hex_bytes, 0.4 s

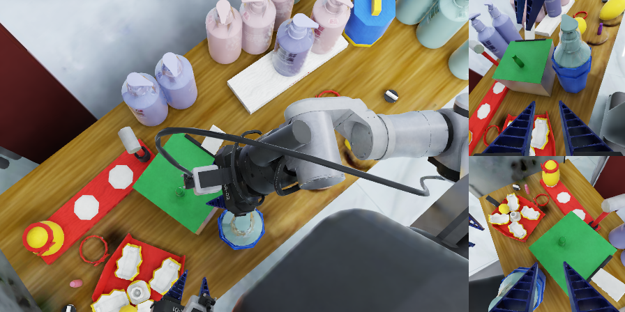R -50 902 118, -62 76 -17, -24 3 97, 38. L -74 934 -39, 16 57 80, 90 26 -36, 36. Camera 1135, 0 98 20, 100 0 0

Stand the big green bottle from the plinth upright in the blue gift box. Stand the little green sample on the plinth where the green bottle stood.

82C89C9437CE7097FBA40800800800800800800A60
